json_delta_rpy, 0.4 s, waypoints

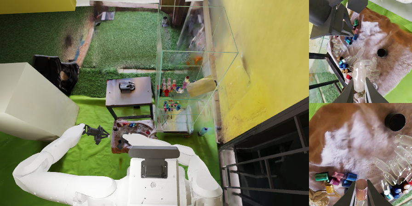R 370 222 79, 15 5 -99, 69 71 14, 14. L 383 382 167, -3 -75 -66, -55 56 -62, 15. Camera 56 -8 1524, 41 2 -91, 2 -100 -1

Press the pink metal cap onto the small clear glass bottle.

{"right": {"position": {"x": -1.8, "y": -58.5, "z": 32.6}, "rotation": {"roll": 19.7, "pitch": 6.5, "yaw": -13.5}, "grip": 0.00}, "left": {"position": {"x": -4.5, "y": -23.7, "z": -17.5}, "rotation": {"roll": 11.5, "pitch": -7.9, "yaw": -12.2}, "grip": 0.00}}
